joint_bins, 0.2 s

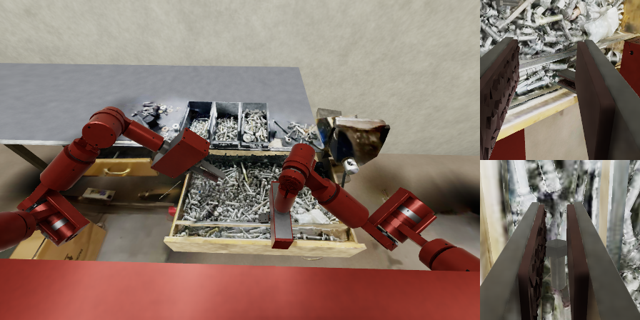R joints 145 -96 -142 -83 44 120 -24, 326 -98 -91, 0 -1 -100, 100 -2 0, 8. L joints -125 -78 136 -111 -61 83 -65, 433 80 55, -2 -71 -71, -1 -71 71, 24. Torso joints 512. Base. Head 0 52. Camera 113 2 549, 61 2 -79, 3 -100 -1

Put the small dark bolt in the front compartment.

127 128 127 128 127 126 128 0 128 128 128 128 128 128 128 60 128 128 128 128 128 128
